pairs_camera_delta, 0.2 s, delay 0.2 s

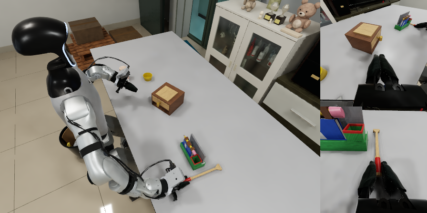R 103 295 690, 85 5 53, 36 69 -63, 12. L -128 -88 896, 87 48 14, -30 71 -64, 0. Camera 719, 0 -67 -74

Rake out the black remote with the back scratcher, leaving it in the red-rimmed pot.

R: position x=-25 y=-35 z=-28 rotation rx=+3.9 ry=+16.1 rz=-2.9 grip=-12 | L: rotation rx=+0.0 ry=+0.1 rz=+0.0
